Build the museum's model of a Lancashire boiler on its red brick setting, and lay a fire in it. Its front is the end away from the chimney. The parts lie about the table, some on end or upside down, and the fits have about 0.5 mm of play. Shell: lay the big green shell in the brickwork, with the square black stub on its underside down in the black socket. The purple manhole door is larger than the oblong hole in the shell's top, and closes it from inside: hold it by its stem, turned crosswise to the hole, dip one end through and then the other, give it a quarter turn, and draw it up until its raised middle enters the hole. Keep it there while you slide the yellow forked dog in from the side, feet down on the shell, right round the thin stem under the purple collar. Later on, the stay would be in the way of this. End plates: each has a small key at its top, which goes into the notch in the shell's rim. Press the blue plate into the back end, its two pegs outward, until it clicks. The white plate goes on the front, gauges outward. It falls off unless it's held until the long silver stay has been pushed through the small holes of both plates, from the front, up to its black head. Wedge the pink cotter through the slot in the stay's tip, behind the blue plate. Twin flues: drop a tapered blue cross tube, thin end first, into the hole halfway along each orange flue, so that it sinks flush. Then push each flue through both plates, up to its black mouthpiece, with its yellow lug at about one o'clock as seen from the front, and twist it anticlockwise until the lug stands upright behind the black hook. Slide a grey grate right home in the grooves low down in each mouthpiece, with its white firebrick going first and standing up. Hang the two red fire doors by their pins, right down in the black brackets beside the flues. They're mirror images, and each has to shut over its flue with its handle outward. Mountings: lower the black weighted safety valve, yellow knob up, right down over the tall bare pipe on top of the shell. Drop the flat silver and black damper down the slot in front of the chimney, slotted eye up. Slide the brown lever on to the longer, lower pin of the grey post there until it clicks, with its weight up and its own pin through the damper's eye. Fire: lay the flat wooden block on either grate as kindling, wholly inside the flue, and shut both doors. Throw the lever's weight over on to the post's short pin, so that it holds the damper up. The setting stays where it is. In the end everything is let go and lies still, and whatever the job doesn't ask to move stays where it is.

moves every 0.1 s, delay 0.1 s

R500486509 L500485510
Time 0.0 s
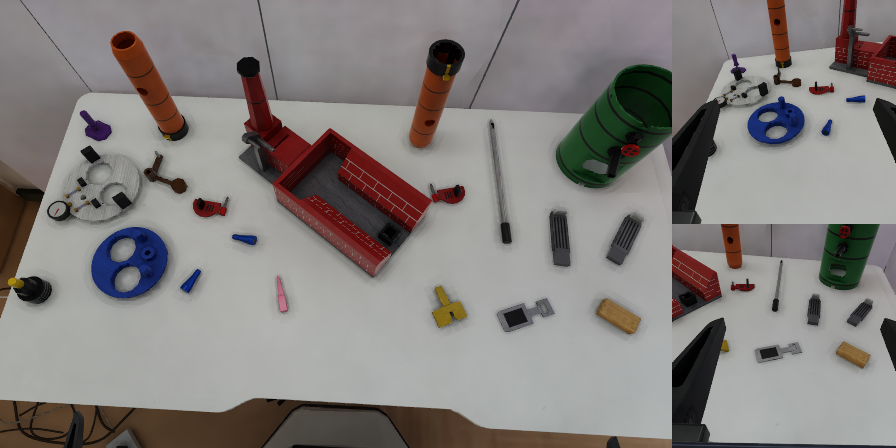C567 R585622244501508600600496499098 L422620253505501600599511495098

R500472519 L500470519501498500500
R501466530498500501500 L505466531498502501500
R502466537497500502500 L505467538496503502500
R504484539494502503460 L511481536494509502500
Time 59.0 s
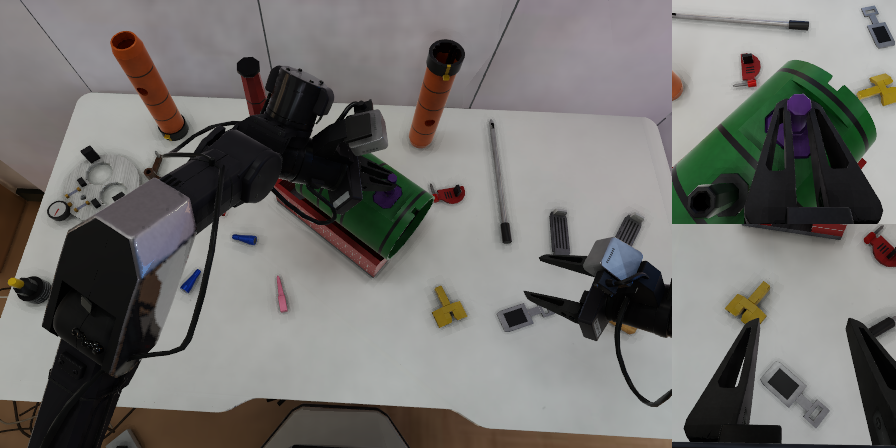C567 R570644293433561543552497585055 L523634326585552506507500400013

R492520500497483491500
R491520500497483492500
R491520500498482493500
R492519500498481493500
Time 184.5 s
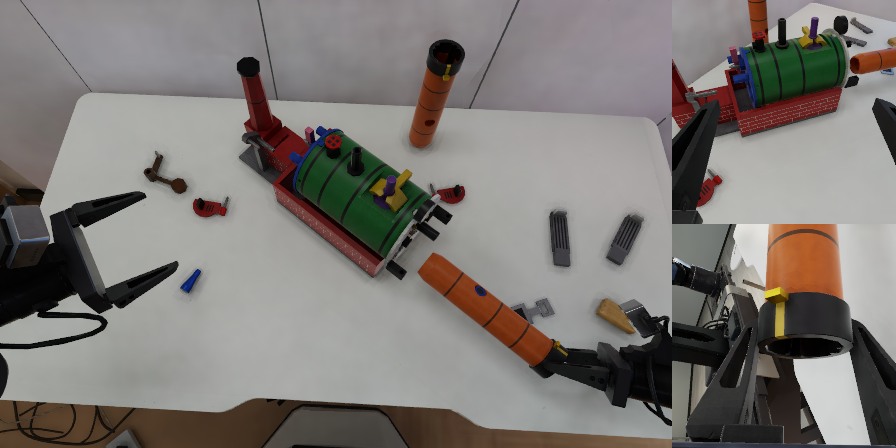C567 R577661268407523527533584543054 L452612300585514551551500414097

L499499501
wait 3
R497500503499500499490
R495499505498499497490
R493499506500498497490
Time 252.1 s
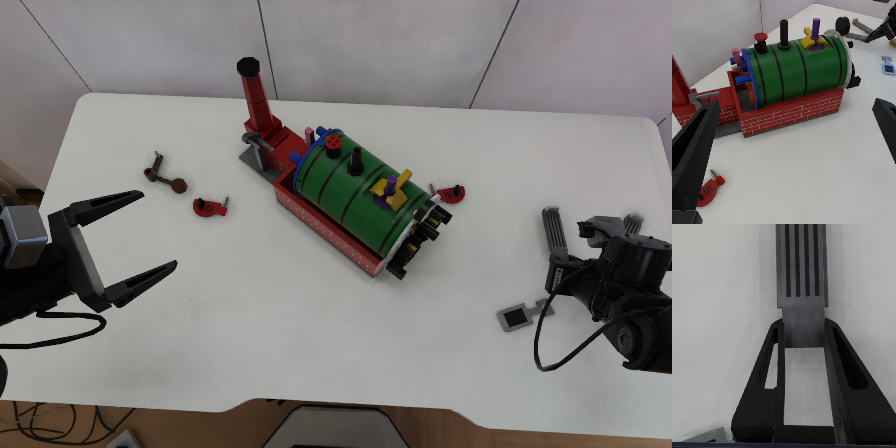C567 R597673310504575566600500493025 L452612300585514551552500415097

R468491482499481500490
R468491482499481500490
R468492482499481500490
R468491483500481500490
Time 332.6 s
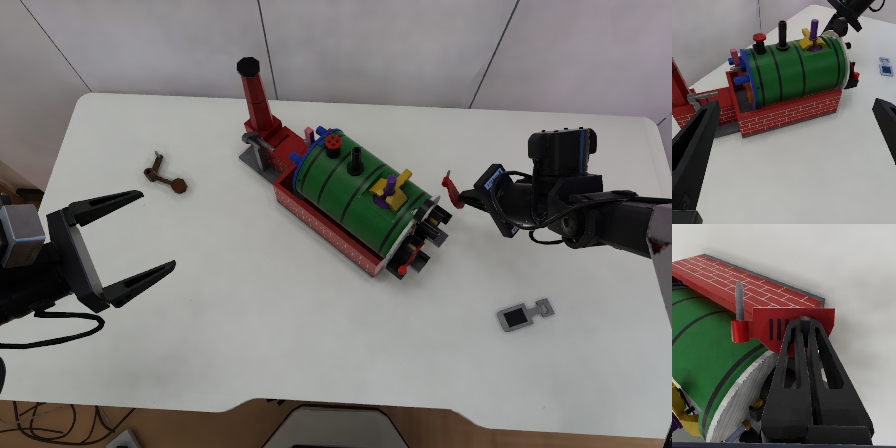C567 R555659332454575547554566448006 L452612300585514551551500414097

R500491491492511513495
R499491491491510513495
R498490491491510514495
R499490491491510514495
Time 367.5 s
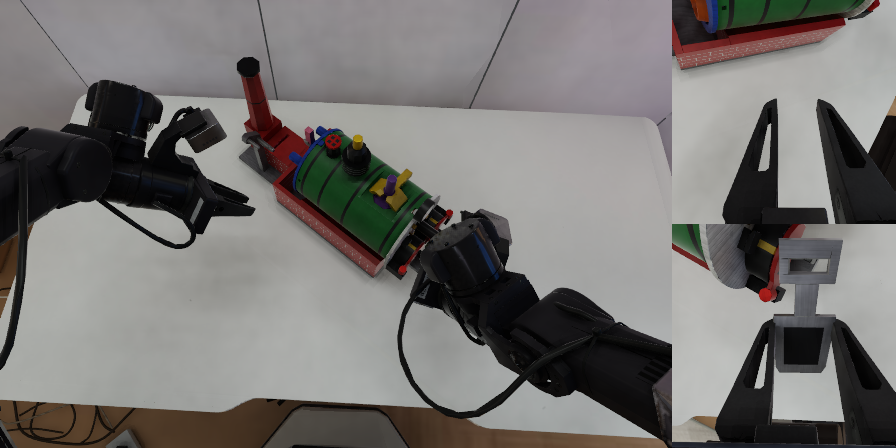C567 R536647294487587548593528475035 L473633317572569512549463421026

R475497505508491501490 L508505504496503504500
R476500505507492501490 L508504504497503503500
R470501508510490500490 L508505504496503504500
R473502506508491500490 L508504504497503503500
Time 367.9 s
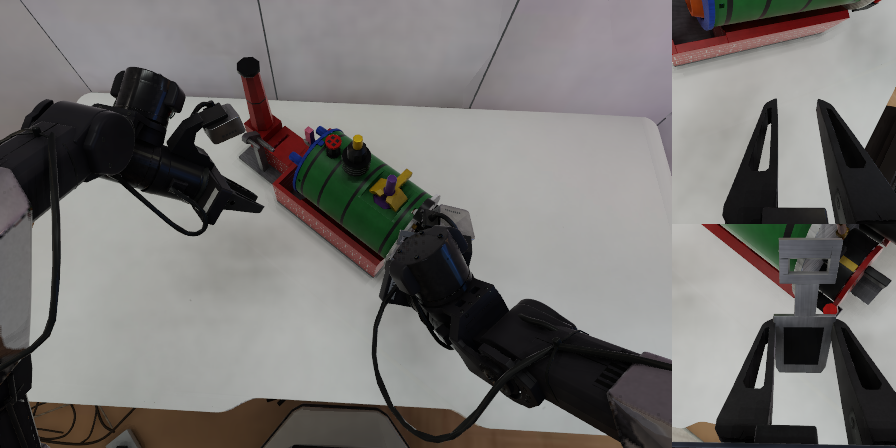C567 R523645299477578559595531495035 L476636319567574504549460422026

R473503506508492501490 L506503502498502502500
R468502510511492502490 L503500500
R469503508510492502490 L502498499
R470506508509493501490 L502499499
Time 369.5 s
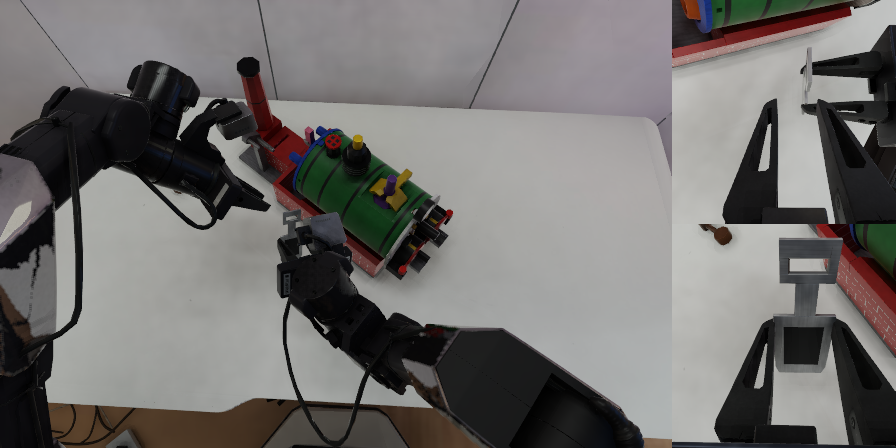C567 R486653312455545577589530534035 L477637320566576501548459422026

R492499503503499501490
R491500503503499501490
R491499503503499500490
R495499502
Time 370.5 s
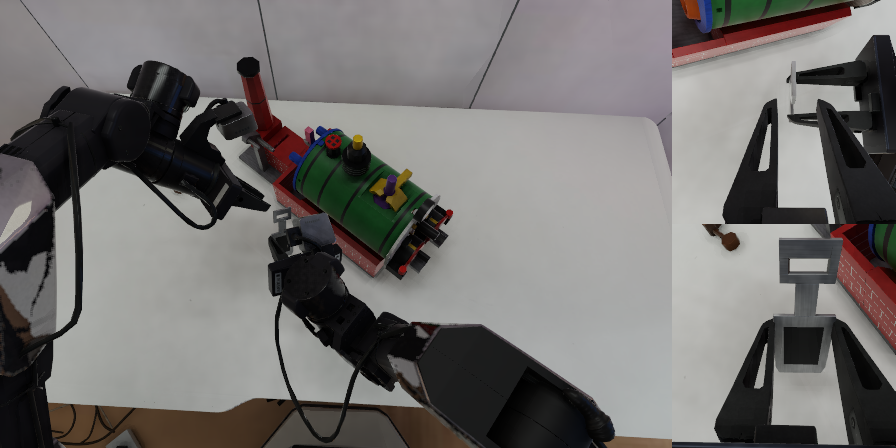C567 R482654314453542578588529537035 L477637320566576501548459422026

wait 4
L506508500
L511514500
L510513499
L509512499
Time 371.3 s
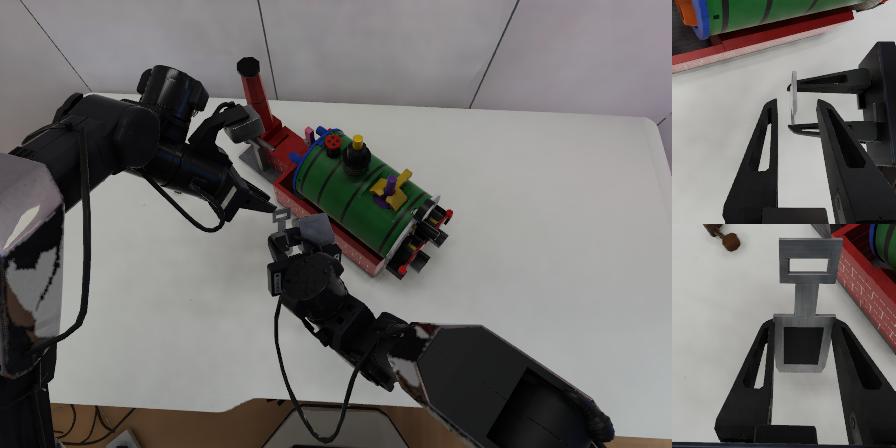C567 R482654314453541578588529538035 L480639320566575501548460422026

L508511500
L508511499
L506510499
L504508500
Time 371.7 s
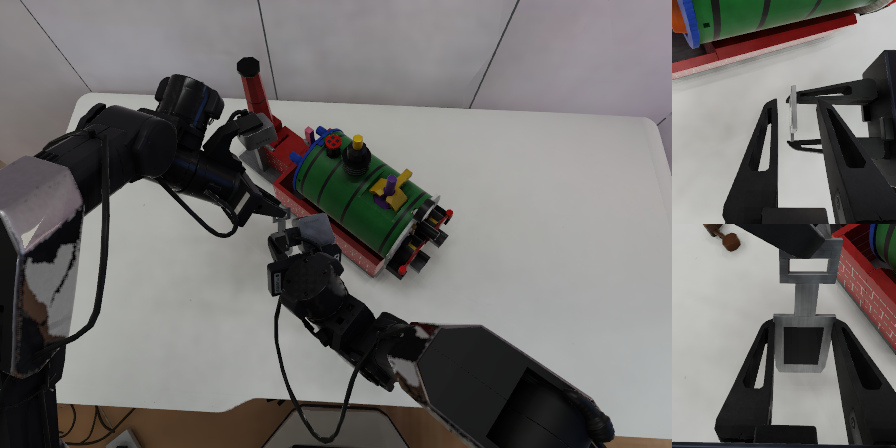C567 R482654314453541578588529538035 L483643320566575501548460422026

L504508500
L505508500
L505508500
L504508500
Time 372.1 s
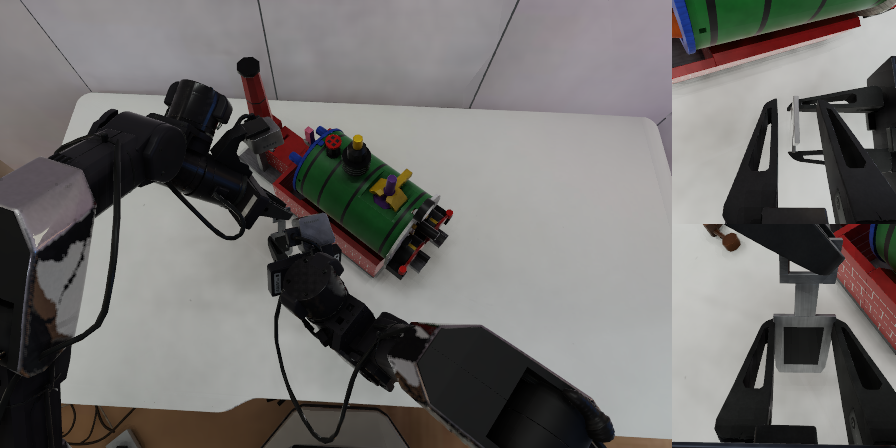C567 R482654314453541578588529538035 L485645320566575501548460422026

L502505500499500499474
L501503499499500499474
L500502500499500500488
hold
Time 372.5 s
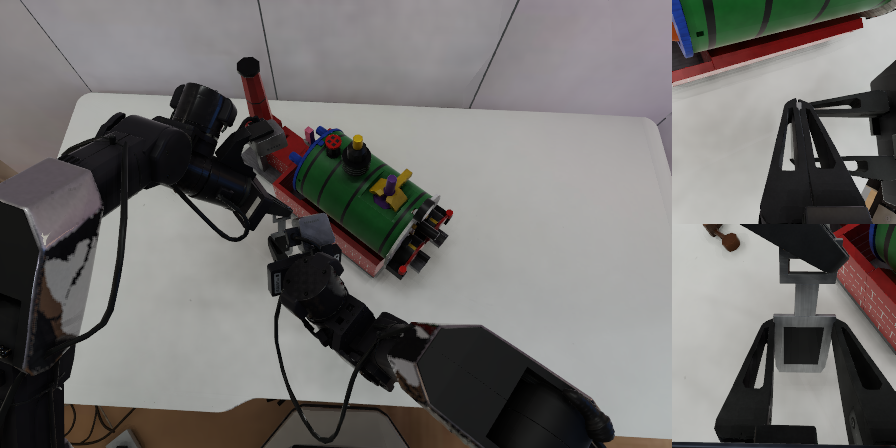C567 R482654314453541578588529537035 L486646320566575501548460422003

hold
L500502500
L500502500
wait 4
R500499500500500500516
R500499500500500500516
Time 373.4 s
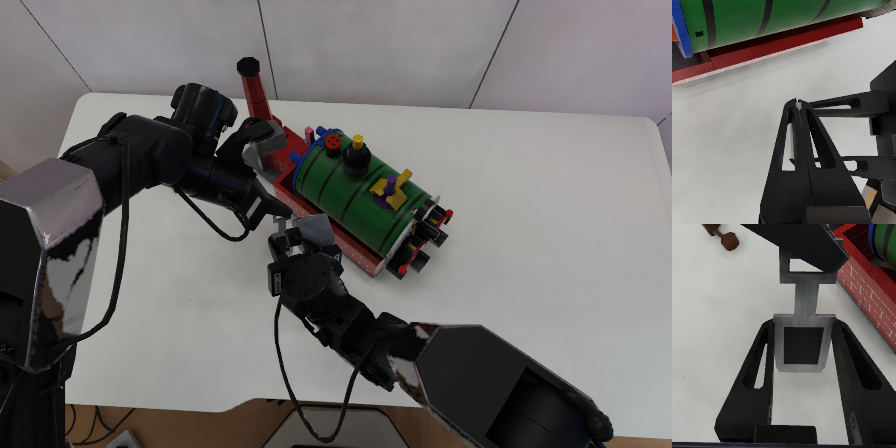C567 R482654314453542578588529537036 L486646320566575501547459422003

R500499500500500501513
hold
L500498500
L500498500
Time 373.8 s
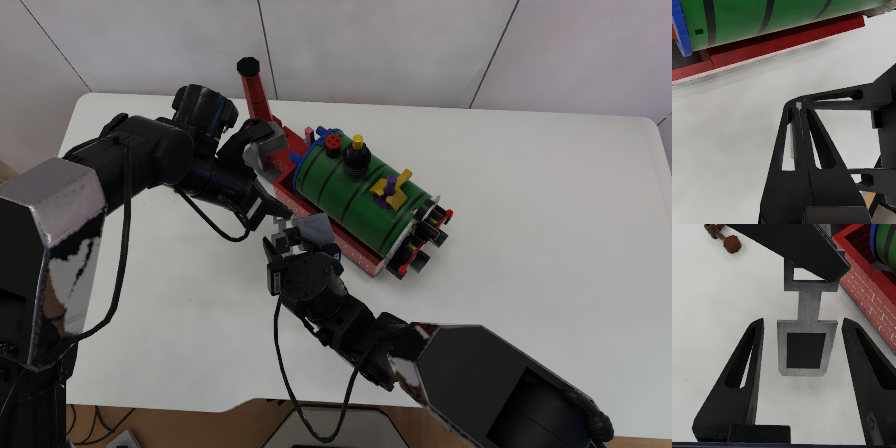C567 R482654314453541578588529538050 L486647320566575500547459422003

hold
R509494490499499500540 L500490505504500499498
R518487480499498500540 L500481510508499499498
R518485481500499500533 L500479510508499499498
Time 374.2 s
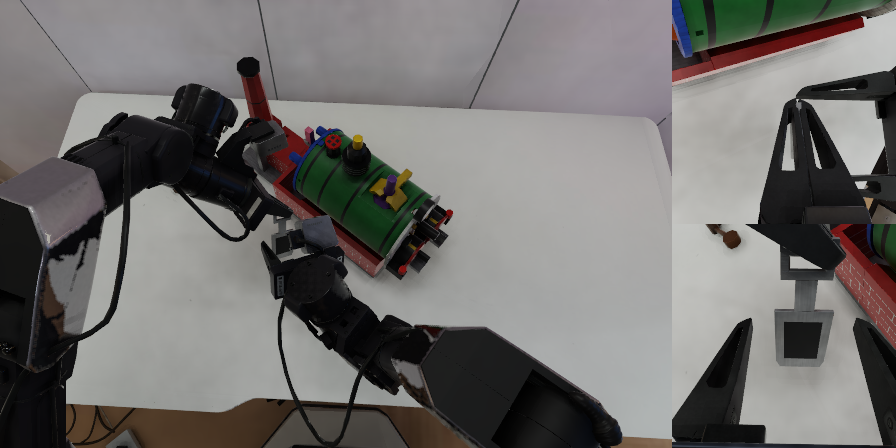C567 R483654313453542578588529538064 L486647320566575500547459422003

R528480485499496502514 L500471516511499498498
R542475487497493502505 L499465522514498498498
R555469494497493503500 L499457529518497498498
R557466499498494504500 L497454533520496498498
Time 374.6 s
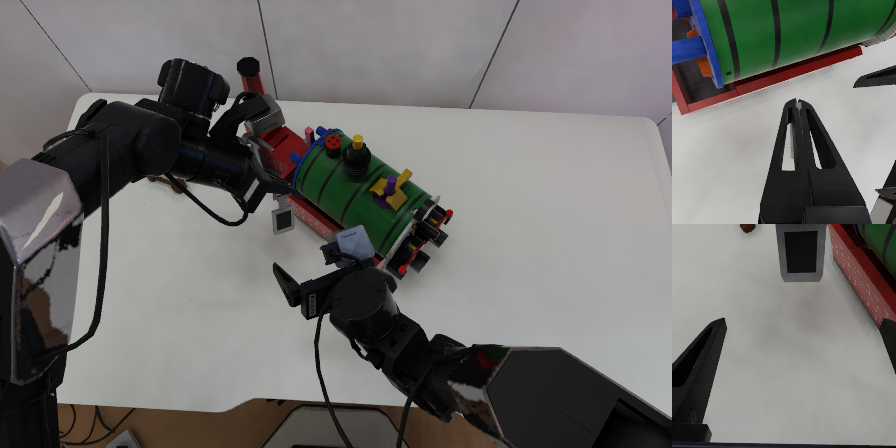C567 R494645304444543571583533546097 L486635327567573514548471417003

R549474500499496503500 L496464531517496499498
R542479500499498503500 L496474528513495499498
R537482498499498503500 L496480526511495499498
R526490499 L497488518507497499498
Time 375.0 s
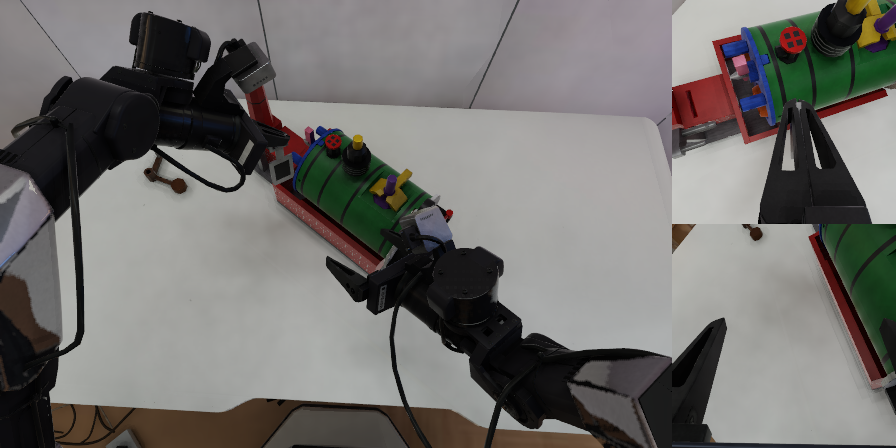C567 R511634302436540565576538552097 L486622338567566532552488416003

R526489500500500502500 L495498521506495500498
R531489498499498502500 L494504528507493500498
R539485499500499503500 L493506532507492500498
R527489501 L494505522504494500498
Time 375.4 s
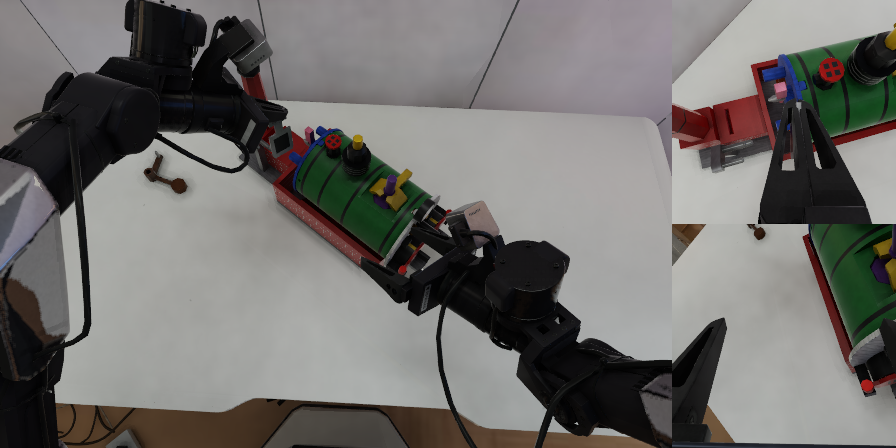C567 R521629300432538562573541555097 L485620347565562544558496419003

R527492500501501502500 L494512519502494500498
R531491497501500503500 L493519522501493501498
R540487499501502504500 L491526525501492501498
R527491500501501503500 L493522517500494500498
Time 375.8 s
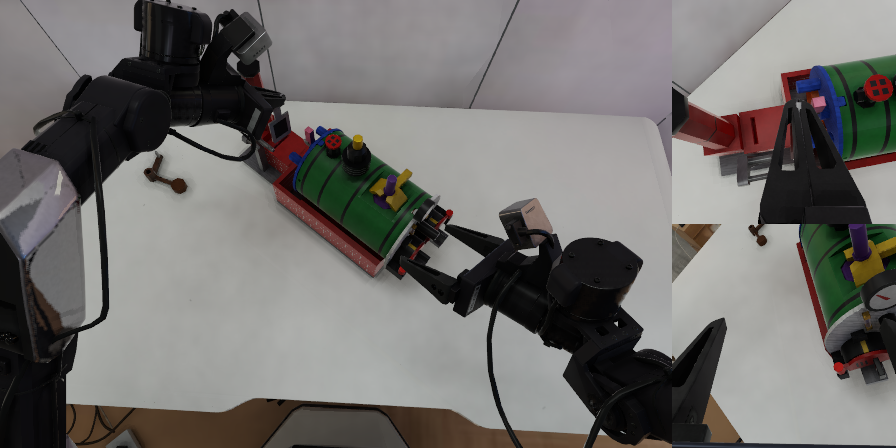C567 R532624299429534562570544556097 L484624355560561552565499424003

R527493500502502502500 L495515511500496500498
R532492497502502503500 L495511510500497500498
R540489498503503504500 L495511512501496500498
R528492500503503502500 L495510509500497501498
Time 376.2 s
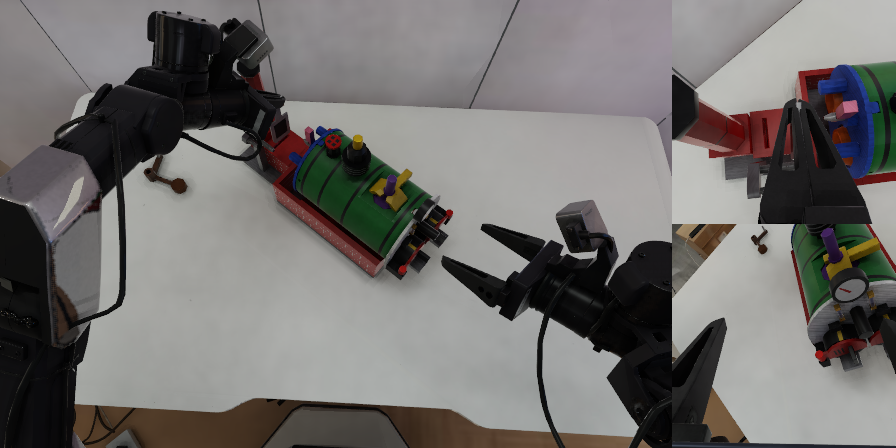C567 R541621298428530562568545557097 L483630359558561554569499427003

R528494500503504502500 L495511508500497501498
R532492498503503503500 L495511511501496500498
R541491499504505503500 L495513512500496500498
R528494500503504502500 L495512508
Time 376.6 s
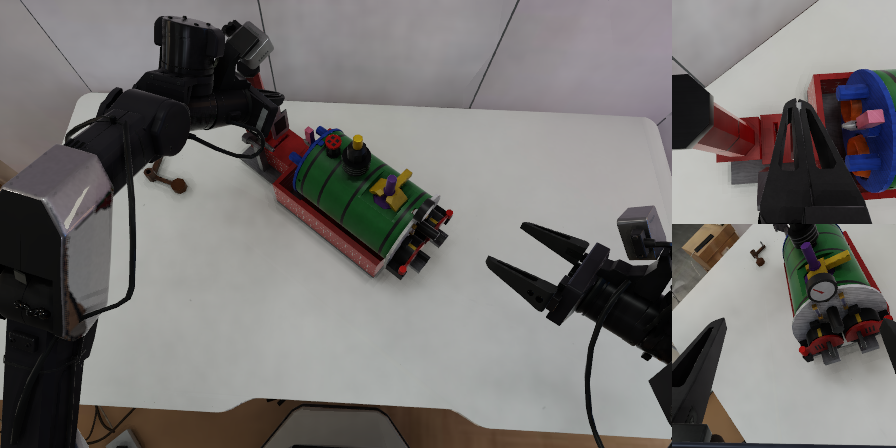C567 R553617297428524565567546558097 L482633363555560557572500431003

R528495499503504502500 L496510506
R531494497504503502500 L496510505501498500498
R536494499504505502500 L496510505
R528495499504505502500 L496510503
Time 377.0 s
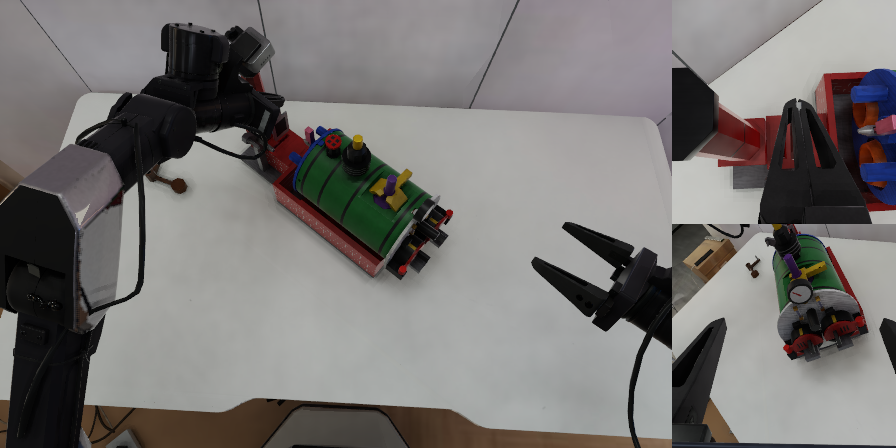C567 R565614295429517569568545558097 L482638365554561559574500432003

R523496499503504501500 L496508504500498500498
R519498499502502501500 L496508504
R517499500502502500500 L496508503
R514499500502503500500 L496507503
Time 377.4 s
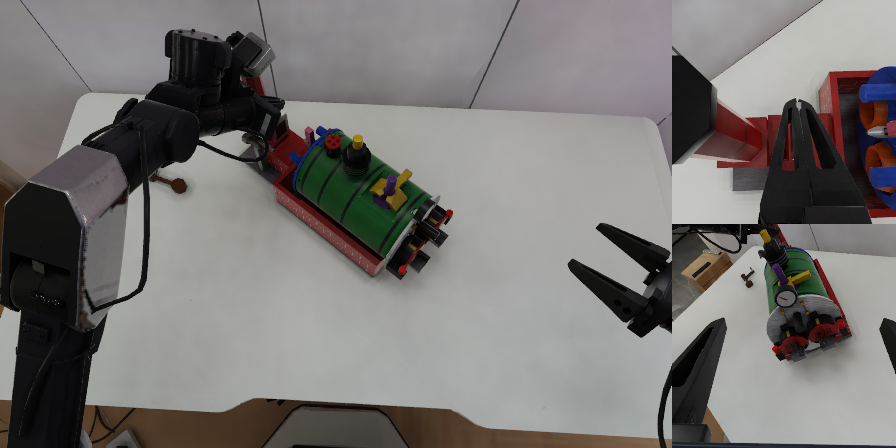C567 R573613294431513571569544558097 L482640366553561559575500433003

R512499501 L496506503
R510499500 L496505503
R510500500500501501500 L497504503
R510499501 L497504502
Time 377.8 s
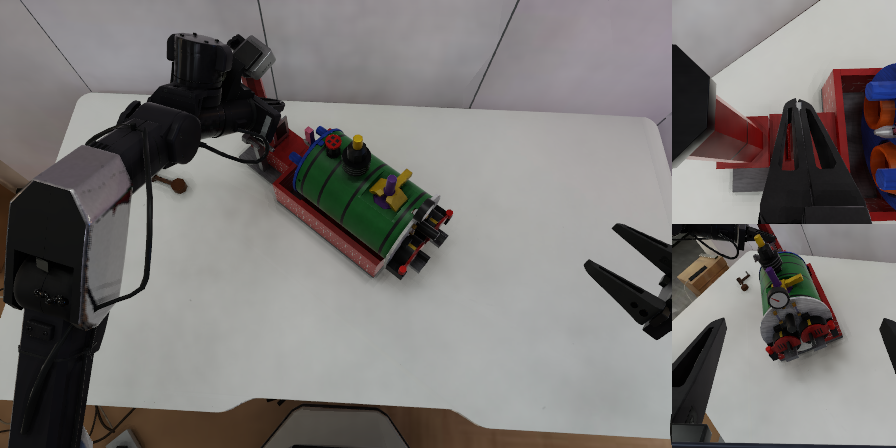C567 R577612293433512573570542558097 L481642367553561559575500434003

R510500501501502500500 L497504502500498500498
R507500501 L497503502
R504501501 L498502502
R502501501 L498501501
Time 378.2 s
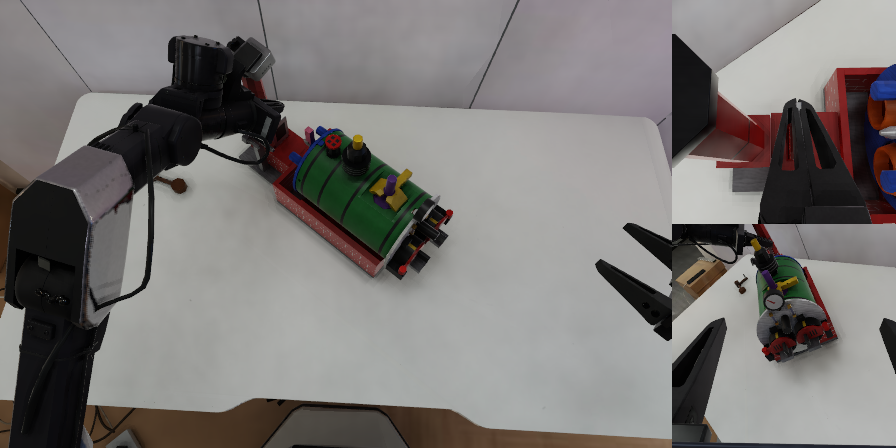C567 R579611293433511574570542557097 L481643367552561560576500435003

R502501501 L498501501
R502501501 L498500501
R502501501 L498500501
L498500501
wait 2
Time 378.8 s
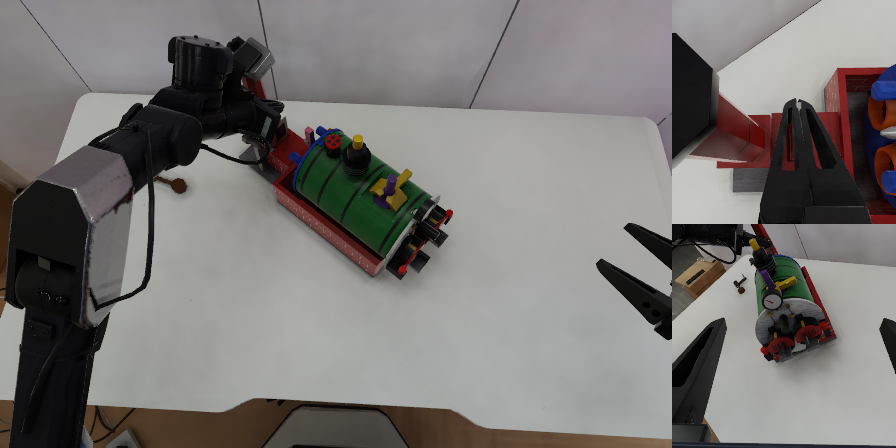C567 R580612293434511574571542557097 L481643367552561560576500435003

hold
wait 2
L500502500
L500504500
L499505499
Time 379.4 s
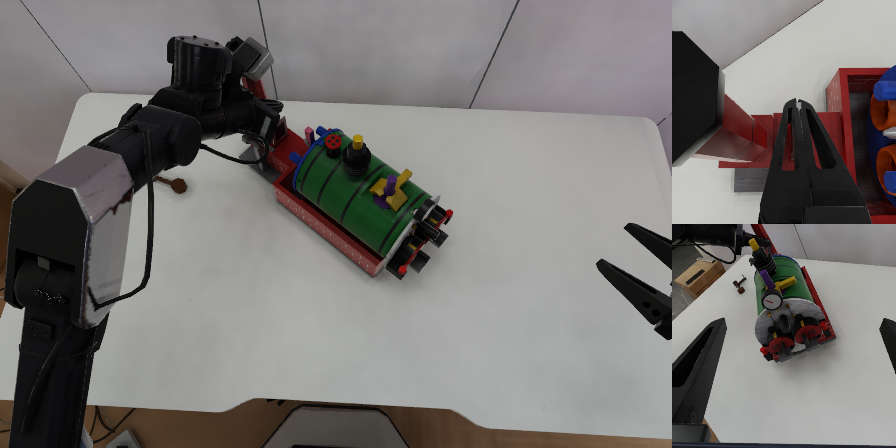C567 R580612293434511574571542557097 L481644367552561560576500435003

L499507498
L500507499
L500507500
L501507501
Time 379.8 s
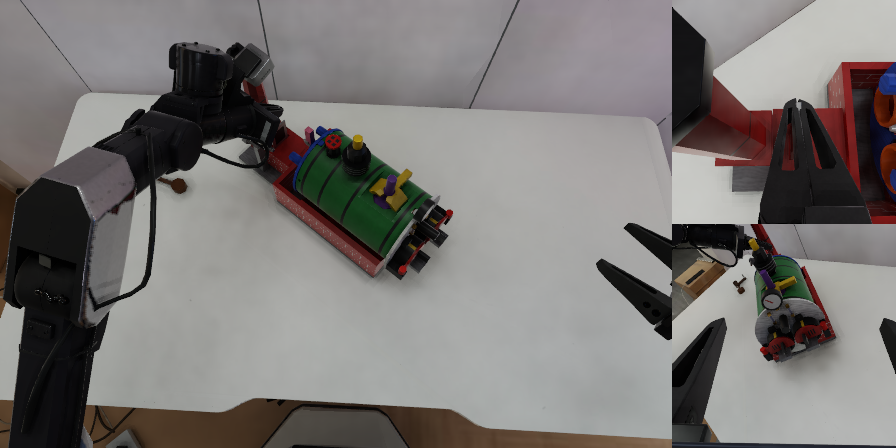C567 R580612293434511574571542557097 L480646367552561560576500435003

L501509501
L500508500
L500508500
L500508500
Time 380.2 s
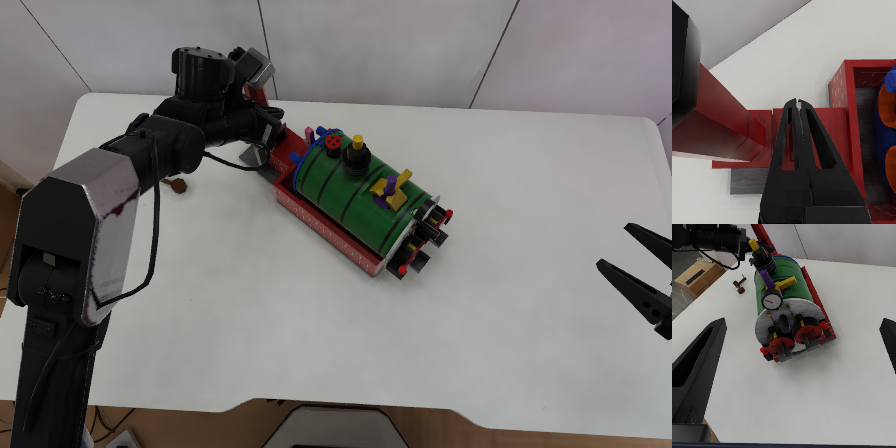C567 R580612293434511574571542557097 L480648367552561560576500435003

L500507500
L500508500
L500508500
L500507500
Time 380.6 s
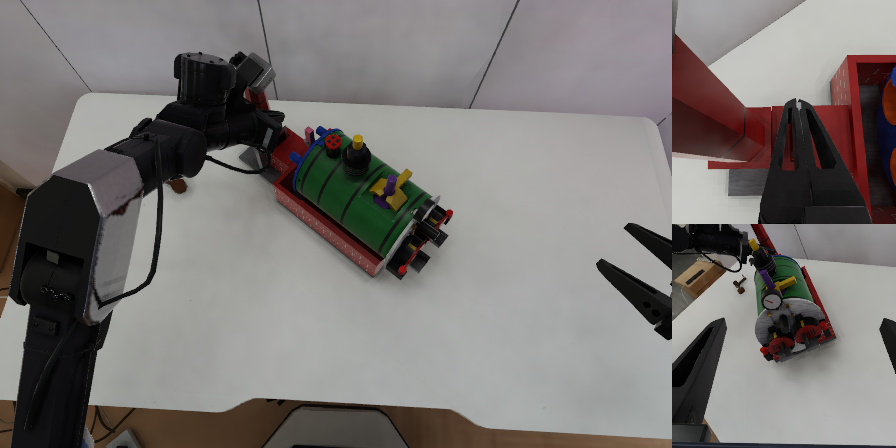C567 R580612293434511574571542557097 L480651367552561560576500435003

L500505500
L500503500
hold
hold
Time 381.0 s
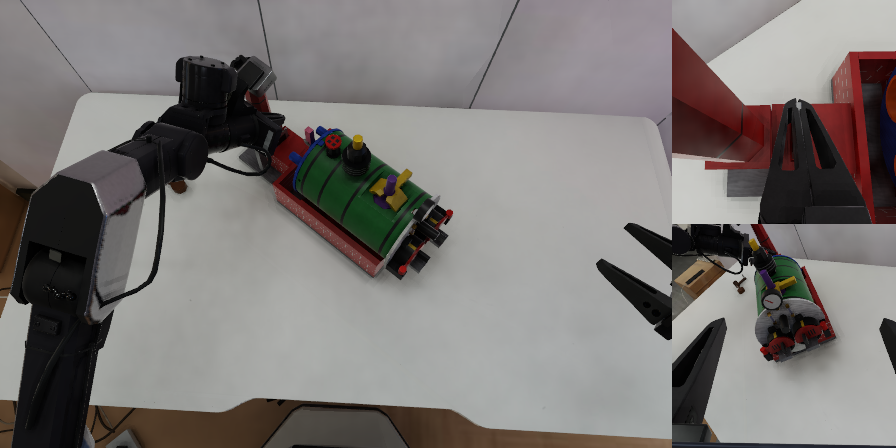C567 R580612293434511574571542557097 L480652367552561560576500435003

L500501500500501501514
L500501500500501501509
L501501501500500500505
L500500500
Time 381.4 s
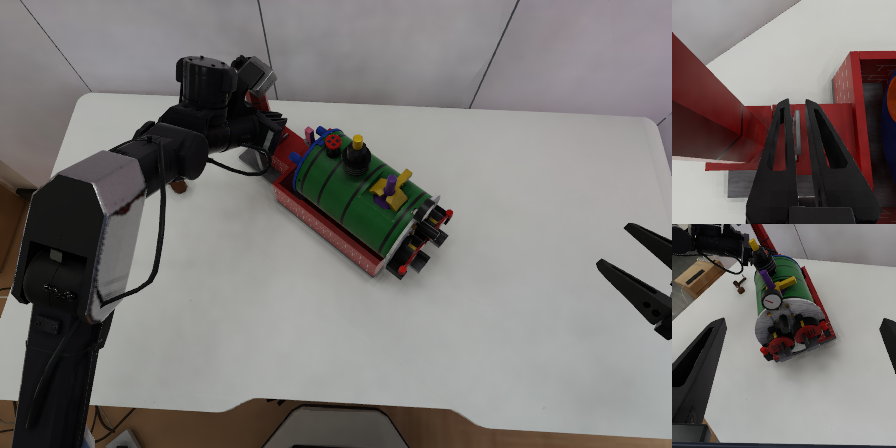C567 R580612293434511574571542557097 L480652367552561560576500435012

hold
hold
L494491492
L487482484
L482478483500501500532
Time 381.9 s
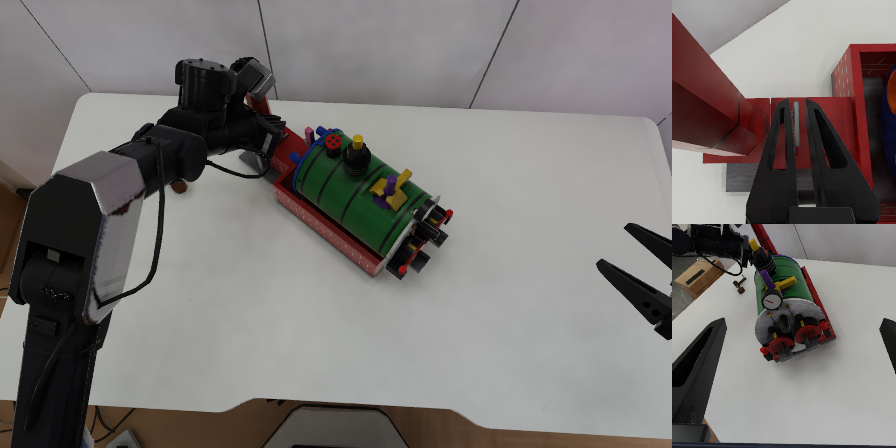C567 R580612293434511574571542557097 L479652365551562559576499435012

L482477487501502500532
L476486489499504500519
L469491490497506500500
L461497493496506499500
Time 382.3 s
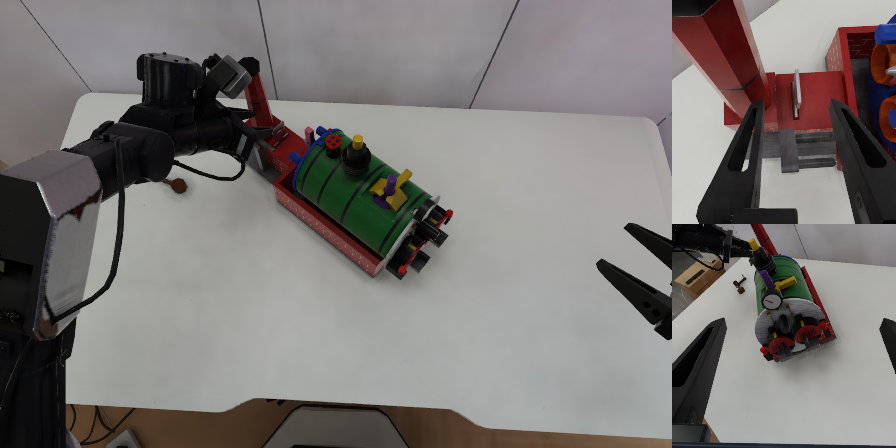C567 R580612293434511574571542557097 L471645360555562556572499430042

L459499496496506498500
L462499498497506498500
L464504498499505498500
L464511496499504497500
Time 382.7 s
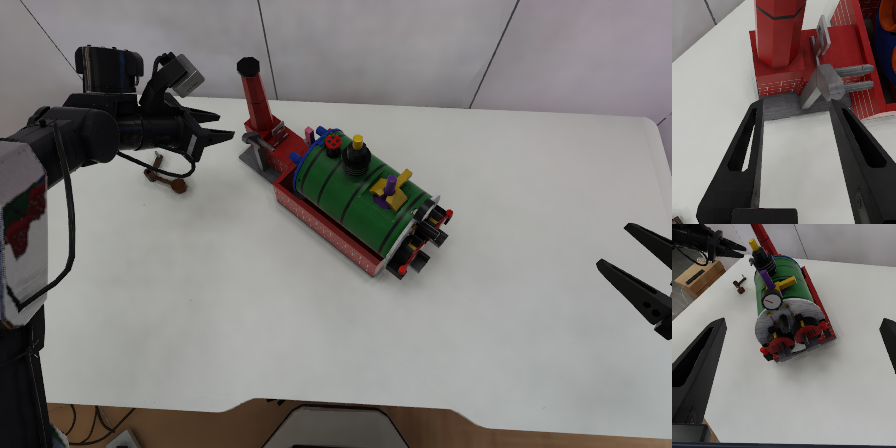C567 R580612293434511574571542557097 L457644358562563547564495423042

L465514494499504497500
L464516493500503497500
L465517493501502496500
L467517493501502496500
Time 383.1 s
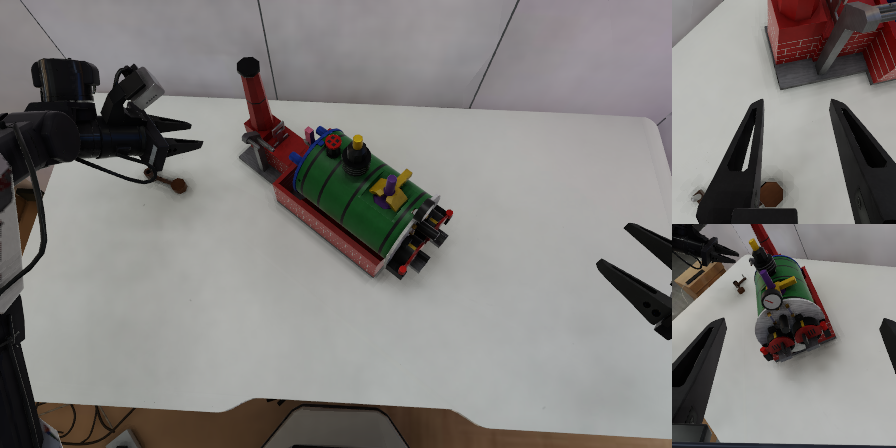C567 R580612293434511574571542557097 L444649356568559544558493419042

L467519492502501497500
L467520492502501497500
L468520492502501496500
L468520492503500496500
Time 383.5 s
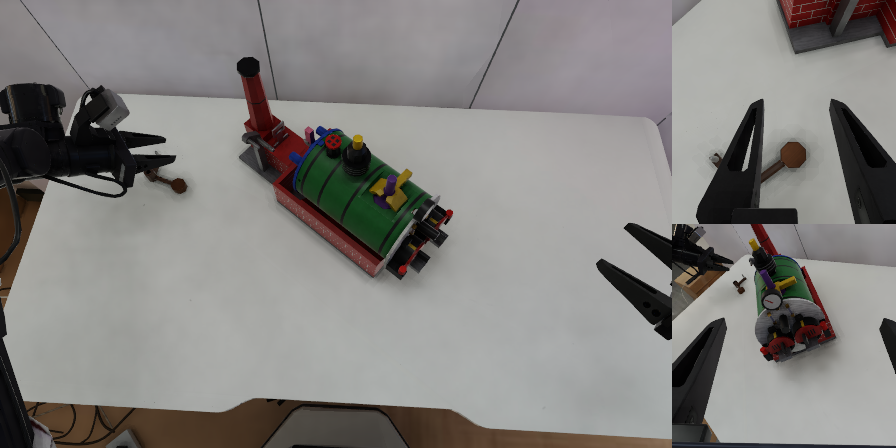C567 R580612293434511574571542557097 L431655354572554544555494417042

L468521491504500496500
L468521491504500496500
L470520492504499497500
L474518494503499497500
